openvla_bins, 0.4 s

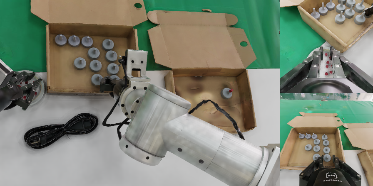R -63 -33 906, -24 -21 95, 97 4 26, 39. L -269 -33 840, 25 -27 93, 75 67 -1, 17. Camera 865, 26 -30 -92

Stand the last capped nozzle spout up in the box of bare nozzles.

169 120 94 129 127 129 84 128 129 96 128 128 128 37
